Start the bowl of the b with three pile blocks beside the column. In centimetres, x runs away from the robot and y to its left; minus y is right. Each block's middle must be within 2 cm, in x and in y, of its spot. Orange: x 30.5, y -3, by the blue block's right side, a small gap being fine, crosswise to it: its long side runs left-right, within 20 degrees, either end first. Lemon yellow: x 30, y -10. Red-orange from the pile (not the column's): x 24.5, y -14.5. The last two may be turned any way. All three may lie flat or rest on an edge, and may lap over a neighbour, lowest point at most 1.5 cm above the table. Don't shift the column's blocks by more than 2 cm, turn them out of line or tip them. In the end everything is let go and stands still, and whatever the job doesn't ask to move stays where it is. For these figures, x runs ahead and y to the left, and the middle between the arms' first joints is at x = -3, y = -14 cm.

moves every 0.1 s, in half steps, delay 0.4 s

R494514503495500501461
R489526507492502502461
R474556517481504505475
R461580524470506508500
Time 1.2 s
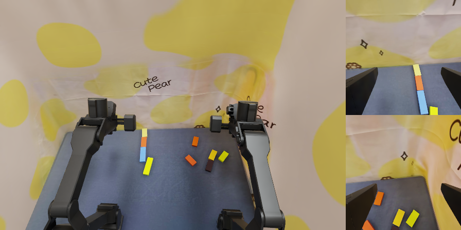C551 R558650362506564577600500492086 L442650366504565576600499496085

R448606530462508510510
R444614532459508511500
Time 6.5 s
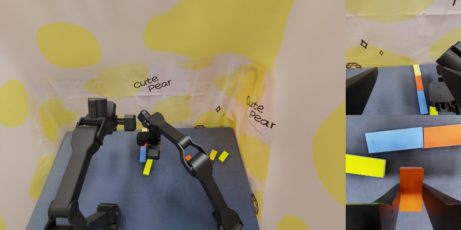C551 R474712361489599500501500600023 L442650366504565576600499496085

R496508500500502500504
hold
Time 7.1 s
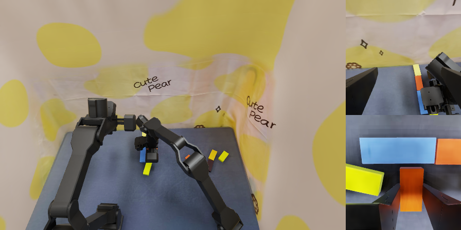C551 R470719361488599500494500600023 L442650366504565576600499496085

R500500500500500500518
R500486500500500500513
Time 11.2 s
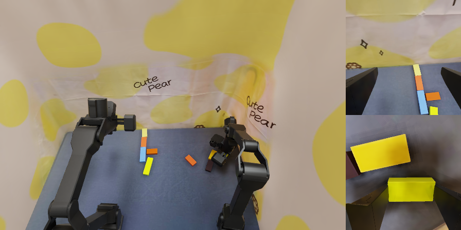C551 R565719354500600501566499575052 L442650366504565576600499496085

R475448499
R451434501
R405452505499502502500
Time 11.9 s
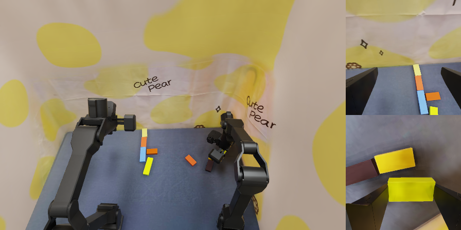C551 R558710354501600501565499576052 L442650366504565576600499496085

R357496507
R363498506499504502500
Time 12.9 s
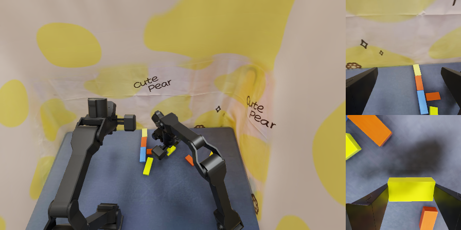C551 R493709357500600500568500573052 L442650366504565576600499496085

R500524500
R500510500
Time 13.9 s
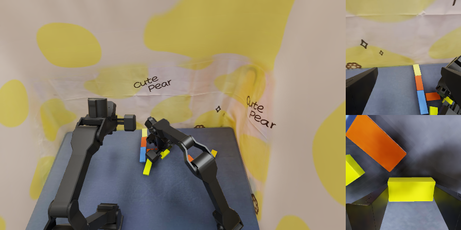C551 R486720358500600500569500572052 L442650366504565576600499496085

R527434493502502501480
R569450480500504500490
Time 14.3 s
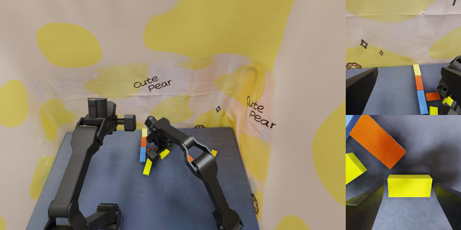C551 R487716358500600500569500572062 L442650366504565576600499496085

R610506469500506500500
R591508474500504500500
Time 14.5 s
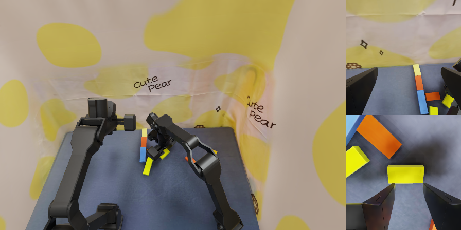C551 R491710357499600500570500571043 L442650366504565576600499496085

R575506479500504500500
R547504486
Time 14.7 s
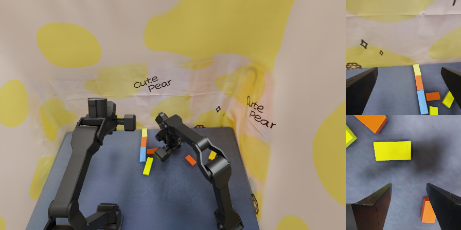C551 R502708354500600500572500569045 L442650366504565576600499496085

R530502492
R512500495
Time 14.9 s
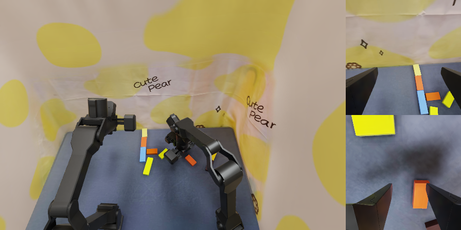C551 R510708351500600500573500568045 L442650366504565576600499496085

R504500498
hold
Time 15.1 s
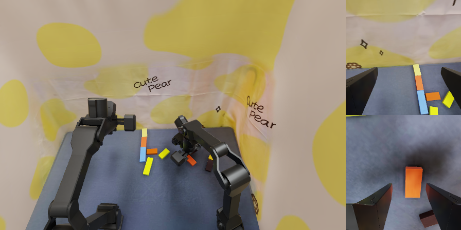C551 R519709349500600500575500567045 L442650366504565576600499496085

hold
hold
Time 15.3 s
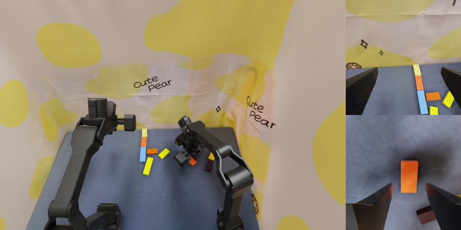C551 R521709348500600500575500566045 L442650366504565576600499496085

R500510500
R501520503
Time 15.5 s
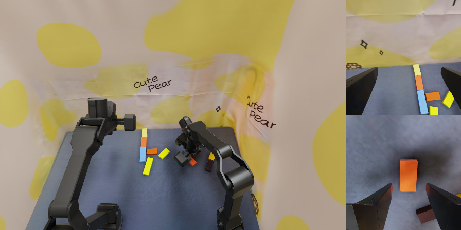C551 R522709348500600500575500567045 L442650366504565576600499496085

R501534503501500498500
R501542503
R502538501
R500532500
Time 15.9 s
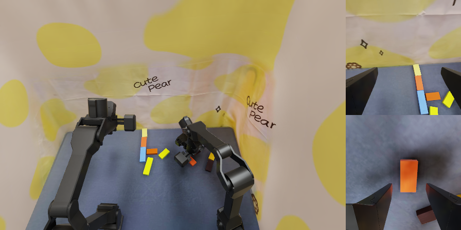C551 R522709348500600500575500567045 L442650366504565576600499496085

R500520500
R500512500
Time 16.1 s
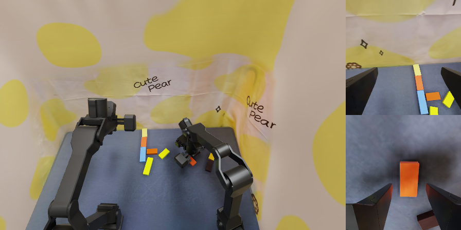C551 R522712348499600500575500567045 L442650366504565576600499496085

R501506498500500500471
R501506498500500500471
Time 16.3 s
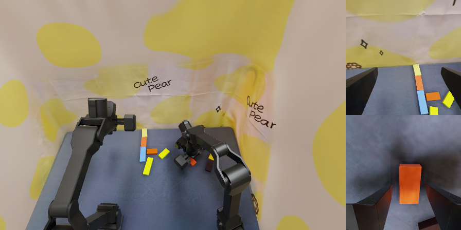C551 R522717348500600501574500567045 L442650366504565576600499496085

R500502500498500499483
R500502500498500499493
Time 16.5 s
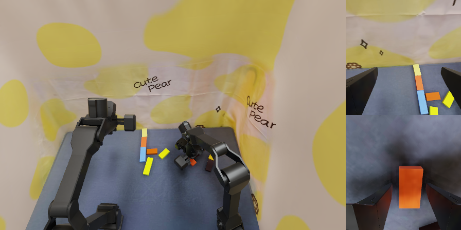C551 R522719348500600501574500567045 L442650366504565576600499496085

R500502500500500500493
R503500499500500500493
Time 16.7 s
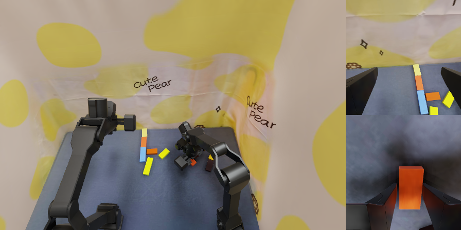C551 R522719348500600501574500567033 L442650366504565576600499496085

hold
hold
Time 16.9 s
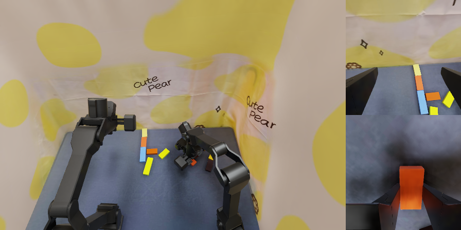C551 R522719348500600500574500567023 L442650366504565576600499496085

hold
hold
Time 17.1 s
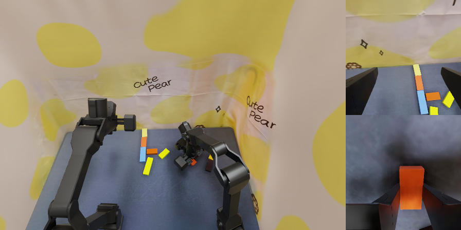C551 R521720348500600501574500567023 L442650366504565576600499496085

R500486500
R500470500
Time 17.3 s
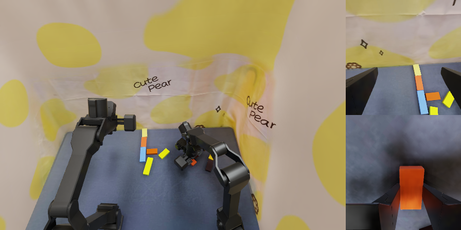C551 R522719348500600501574500567023 L442650366504565576600499496085

R473446494
R448430491502502501490
R415452483
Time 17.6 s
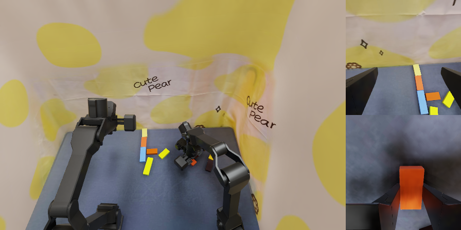C551 R522719348500600501574500567023 L442650366504565576600499496085

R398484480499504502490
R406518483499504502504
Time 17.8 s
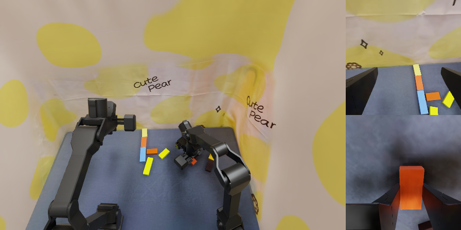C551 R521716348500600500574500567023 L442650366504565576600499496085

R425534486
R463544492
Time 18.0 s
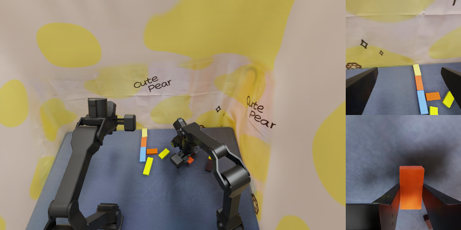C551 R515709347500600501575499567023 L442650366504565576600499496085

R485546498
R501536503
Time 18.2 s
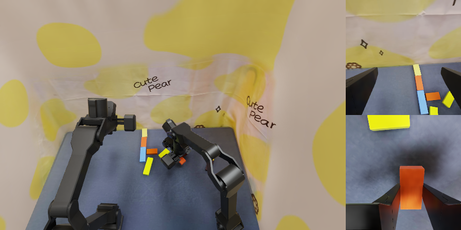C551 R505709345500600500576500565023 L442650366504565576600499496085

R500524500
R500510500
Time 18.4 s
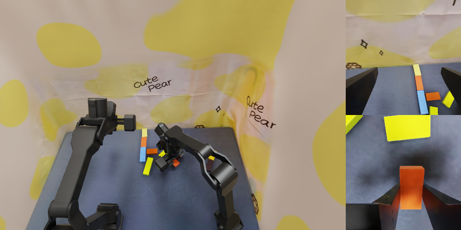C551 R498713344500600500576500565023 L442650366504565576600499496085

hold
hold
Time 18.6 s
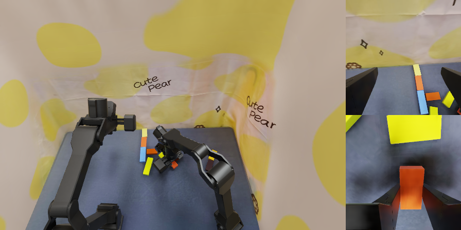C551 R498718344500600500576500565023 L442650366504565576600499496085

hold
R500500500498500499517
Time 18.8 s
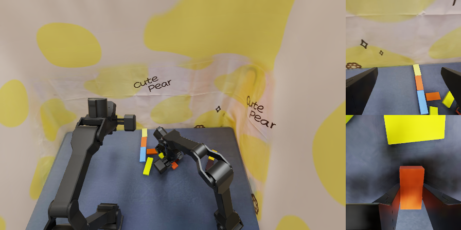C551 R498719344500600500576500564023 L442650366504565576600499496085

R500502500498500499517
R500490500500500500512
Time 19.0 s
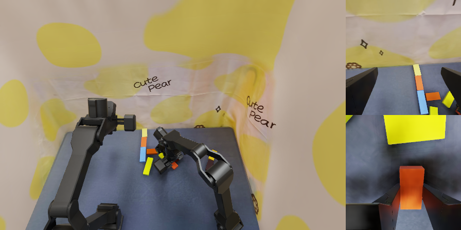C551 R498720344499600501576500564023 L442650366504565576600499496085

R500474500
R500444500
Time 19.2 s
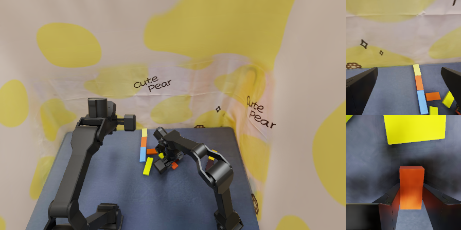C551 R498720344500600501576500564025 L442650366504565576600499496085

R500422500
R500410500
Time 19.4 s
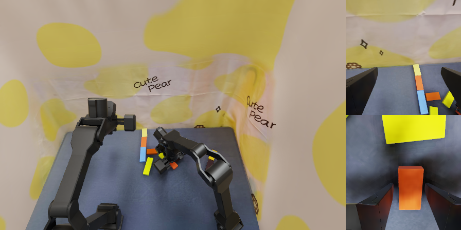C551 R498720344500600500577500564041 L442650366504565576600499496085

R501412498
R500436500
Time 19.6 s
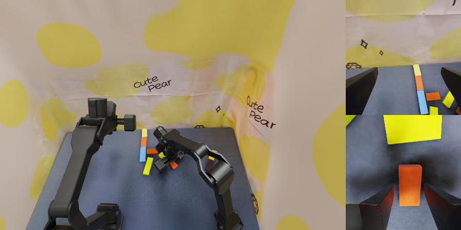C551 R498717344500600501577500564039 L442650366504565576600499496085

R501458498
R500482500
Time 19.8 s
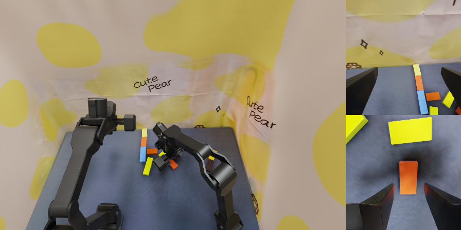C551 R498708344500600500577500564039 L442650366504565576600499496085

R500492500
hold
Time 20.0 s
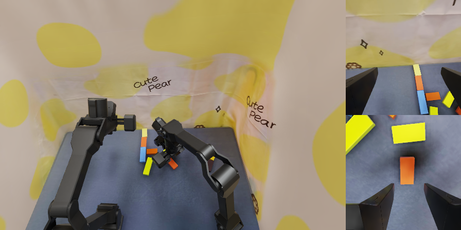C551 R498700344500600500577500564039 L442650366504565576600499496085

hold
hold
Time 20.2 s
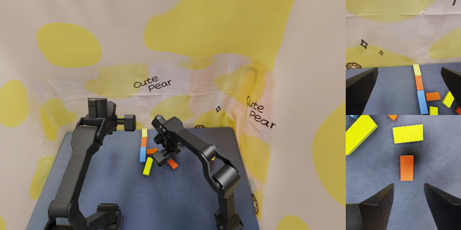C551 R498697344500600500577500564039 L442650366504565576600499496085

hold
hold
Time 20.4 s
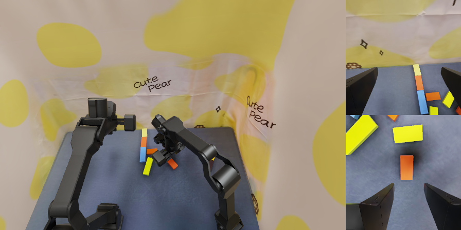C551 R498697343500600500577500564039 L442650366504565576600499496085

hold
hold
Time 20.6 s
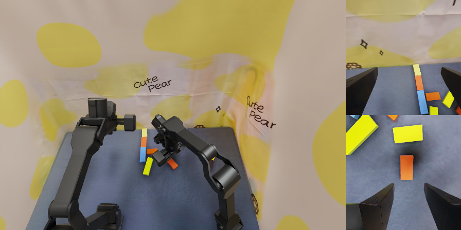C551 R498697343500600500577500564039 L442650366504565576600499496085

hold
hold
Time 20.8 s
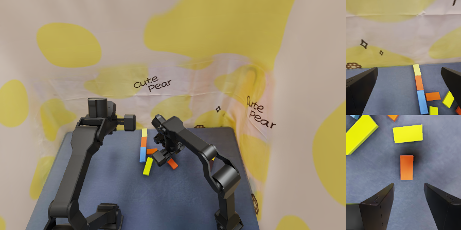C551 R498697343500600500577500564039 L442650366504565576600499496085

hold
hold
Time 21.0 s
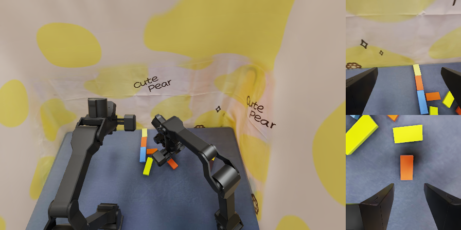C551 R498697343500600500577500564039 L442650366504565576600499496085

hold
hold
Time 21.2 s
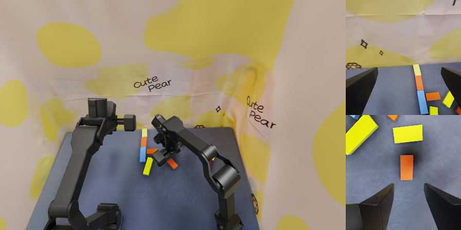C551 R498697344500600500577500564039 L442650366504565576600499496085

done
